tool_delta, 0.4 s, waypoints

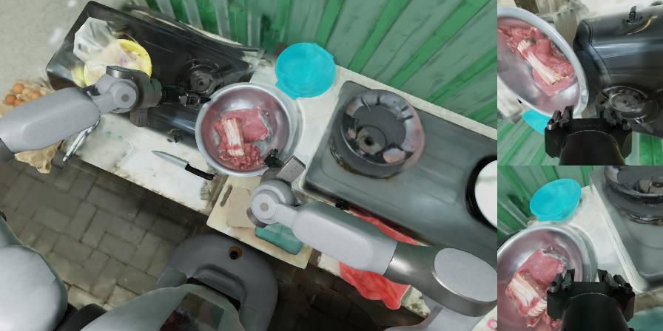R 104 885 233, 19 81 56, 76 24 -60, 46. L -146 882 425, 59 75 30, -76 38 53, 45. Camera 988, 0 97 22, 100 0 0

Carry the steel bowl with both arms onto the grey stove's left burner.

R489506530500500500500 L526495522500500500501
